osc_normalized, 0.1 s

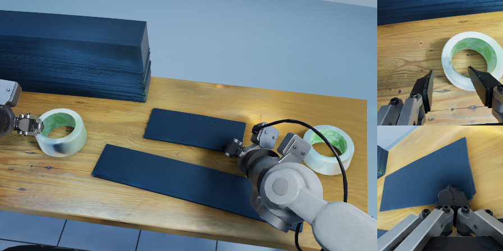R 731 51 17, 69 38 -61, -3 -83 -55, 0. L 653 465 78, 61 5 -79, 8 -100 0, 45. Camera 104 17 806, 64 13 -76, 20 -98 0

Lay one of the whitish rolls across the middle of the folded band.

[0.000, 0.000, 0.000, 0.000, 0.000, 0.000, 1.00, 0.049, 0.010, -0.051, 0.000, 0.000, 0.000, 0.08]
